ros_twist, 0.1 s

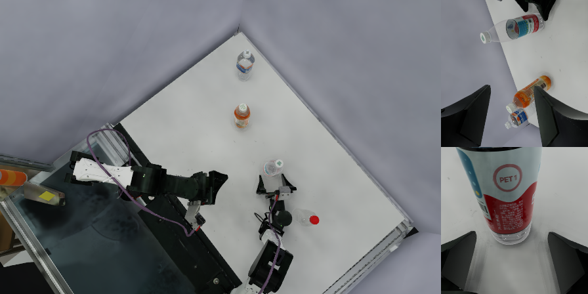R 448 -43 32, 57 82 -6, 82 -57 -5, 92. L 254 75 312, 54 -56 -63, -56 32 -77, 55. Camera 223 27 1247, 11 14 -98, 77 -63 0

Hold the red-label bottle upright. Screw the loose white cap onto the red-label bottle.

right_twist: {linear: {x: -0.029, y: -0.032, z: 0.025}, angular: {x: -0.01, y: -0.01, z: -0.02}}
right_gripper: {position: 0.092}
left_twist: {linear: {x: 0.000, y: 0.000, z: 0.000}, angular: {x: 0.00, y: 0.00, z: 0.00}}
left_gripper: {position: 0.055}
